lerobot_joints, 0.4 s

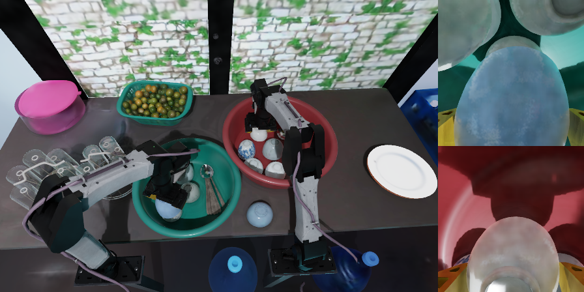R joints 10 132 119 -66 3 11, 488 -229 80, 19 -1 -98, -1 -100 1, 65. L joints -43 96 71 -73 2 -19, 190 124 97, -11 5 -99, -40 -92 0, 76. Camera -125 -46 865, 57 -1 -82, -4 -100 -1
{"right_j1.pos": 10.5, "right_j2.pos": 132.3, "right_j3.pos": 119.1, "right_j4.pos": -66.3, "right_j5.pos": 3.3, "right_j6.pos": 11.1, "right_grip.pos": 69, "left_j1.pos": -43.0, "left_j2.pos": 95.5, "left_j3.pos": 71.4, "left_j4.pos": -72.6, "left_j5.pos": 2.4, "left_j6.pos": -19.4, "left_grip.pos": 80}

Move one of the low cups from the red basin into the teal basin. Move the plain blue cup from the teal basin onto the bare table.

{"right_j1.pos": 16.7, "right_j2.pos": 124.0, "right_j3.pos": 137.0, "right_j4.pos": -86.2, "right_j5.pos": 4.3, "right_j6.pos": 16.3, "right_grip.pos": 26, "left_j1.pos": -41.3, "left_j2.pos": 82.6, "left_j3.pos": 85.4, "left_j4.pos": -89.4, "left_j5.pos": 3.9, "left_j6.pos": -38.1, "left_grip.pos": 37}
